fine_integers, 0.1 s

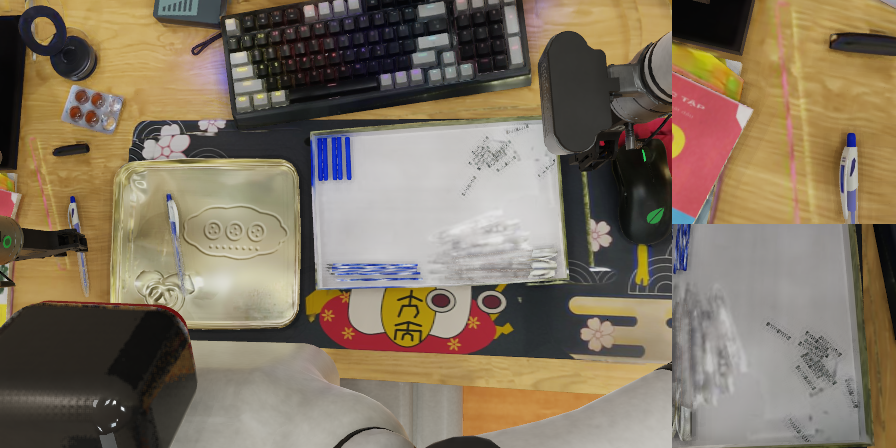R 312 -360 89, -1 18 -98, 100 6 0, 60. L 180 282 35, 0 0 -100, 20 -98 0, 24. Camera 141 -208 854, 8 16 -98, 1 -99 -16
31159,-35986,8910,-20631,-21898,-1899,5998,18012,28240,3487,31228,3230,-76,2411

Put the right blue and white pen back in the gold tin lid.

31153,-36003,8894,-20633,-21901,-1892,6070,18000,28414,1721,31226,3362,-83,2432
